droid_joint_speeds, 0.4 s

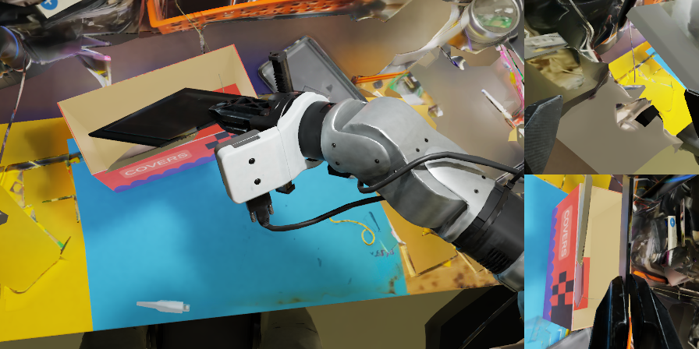R joints -72 -65 63 -16 24 6 38, 305 -16 184, 27 72 -64, 73 27 62, 3. L joints 57 70 89 -3 -47 42 -82, 160 354 254, 70 -40 -59, -47 -88 4, 82. Camera 134 6 846, 17 -9 -98, 0 -100 9

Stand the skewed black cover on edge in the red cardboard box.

[-0.15, 0.19, 0.07, 0.14, 0.00, 0.19, 0.18, 1.00, 0.00, 0.00, 0.00, 0.00, 0.00, 0.00, 0.00, 0.00]
